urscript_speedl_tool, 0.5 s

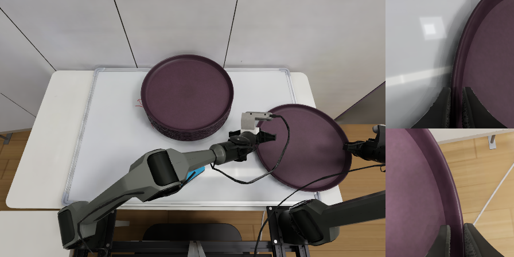R 581 719 263, -9 84 53, 98 16 -8, 10. L 246 730 327, 50 68 54, 87 -43 -26, 7. Camera 761, 0 91 42, 100 0 0

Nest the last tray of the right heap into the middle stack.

speedl(in_tool([0.076, -0.027, -0.133, 0.03, 0.00, 0.04]), a=5) # right
rq_move(255) # right
speedl(in_tool([0.107, 0.073, -0.116, 0.02, -0.03, 0.05]), a=5) # left
rq_move(255) # left
